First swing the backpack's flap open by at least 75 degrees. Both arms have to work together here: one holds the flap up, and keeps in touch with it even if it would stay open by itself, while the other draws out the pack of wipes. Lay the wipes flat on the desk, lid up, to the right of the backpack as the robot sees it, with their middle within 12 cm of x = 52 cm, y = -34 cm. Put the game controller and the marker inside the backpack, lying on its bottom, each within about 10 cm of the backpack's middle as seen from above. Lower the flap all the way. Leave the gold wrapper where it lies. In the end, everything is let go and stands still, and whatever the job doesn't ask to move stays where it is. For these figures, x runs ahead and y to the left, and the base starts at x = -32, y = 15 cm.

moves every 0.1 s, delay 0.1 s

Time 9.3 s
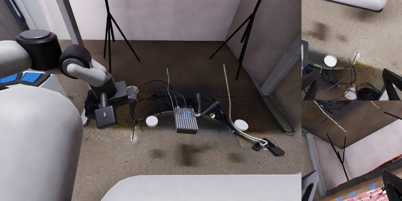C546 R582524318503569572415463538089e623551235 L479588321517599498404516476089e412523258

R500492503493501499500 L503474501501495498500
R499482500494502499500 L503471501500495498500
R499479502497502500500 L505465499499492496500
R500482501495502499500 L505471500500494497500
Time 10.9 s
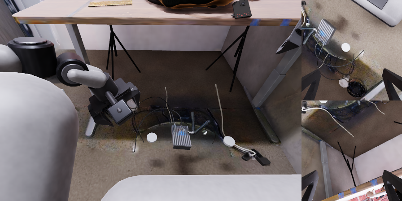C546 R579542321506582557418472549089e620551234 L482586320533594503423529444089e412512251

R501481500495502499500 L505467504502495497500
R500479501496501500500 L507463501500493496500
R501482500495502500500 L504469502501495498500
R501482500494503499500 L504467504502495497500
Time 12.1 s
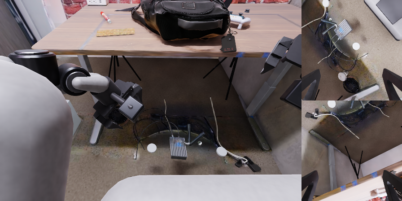C546 R580554325510589545421479557089e620551236 L486585323542590509440535428089e413509252

R501482500495502498500 L504468504502495498500
R499481500496502500500 L506465502500493496500
R500483500496502499500 L504470503501495497500
R500482500495502498500 L504467504502495497500
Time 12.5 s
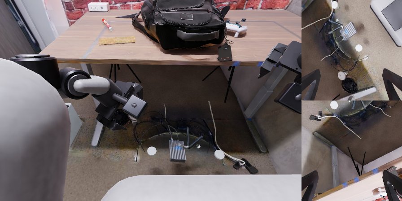C545 R581558323511591541422482560089e621550234 L489584322545588514448538423089e415507248

R499479501496501500500 L506463501500492496500
R500482500496502500500 L505470502501494497500
R500482500495502499500 L505468504502495498500
R500479500495502499500 L506465501500493496500e506463497
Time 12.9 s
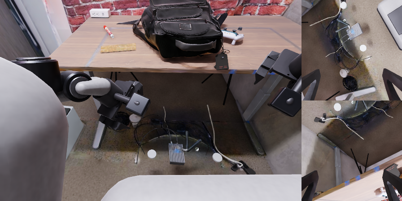C545 R579563326512592537424485563089e618551237 L488585325548586516455539420089e412507251

R500476502497502500500 L506455503500492495500e507459493
R500482500495501499500 L503463510504496499500
R500481500494501499500 L504464509504495499500
R499478501496502500500 L504465501499492496500
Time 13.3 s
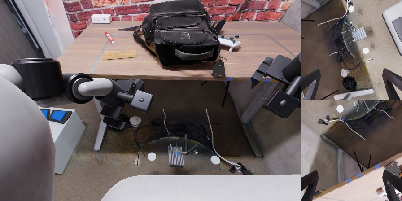C545 R579567326512594532424487564089e620550238 L490583324550584520465541416089e415505248

R499481500496502498500 L503471502500494497500
R500481500494502498500 L503469502501495498500
R498479501496501500500 L504464501500493497500e505462497
R499482500496501499500 L504471501501495497500e505464502
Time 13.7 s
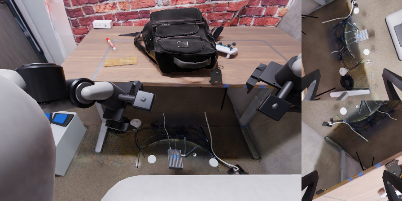C546 R585572324513595527426491567089e626550237 L498584320553582522476539411089e421506247

R501482500495502498500 L502466507504495499500
R500483500496501499500 L502469506502495498500
R499484500497501499500 L504474501500496498500
R499487500 L504478501500496498500
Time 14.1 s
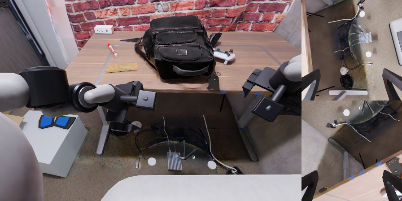C545 R579584324514596523428494569089e619558237 L492592323553580526481542411089e414513248

R499488500498501500500 L504480499500496498500
R499490500497501500500e501481504 L503481500501496499500e505476501
R499492500 L501486501e506478501
R499490500 L501482507503499500500
